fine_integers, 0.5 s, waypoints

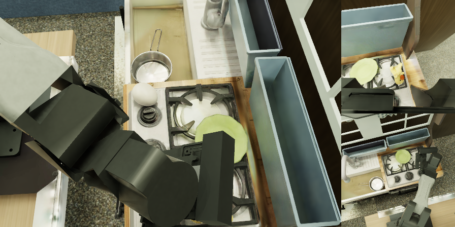R 323 -217 59, 63 -14 -77, -21 -98 1, 73. Camera 303 -299 524, 2 45 -89, 100 -8 -1
32317,-21710,5867,28640,-3056,10421,7344

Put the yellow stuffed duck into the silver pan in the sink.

35543,-22465,4949,28737,-2791,10391,7345
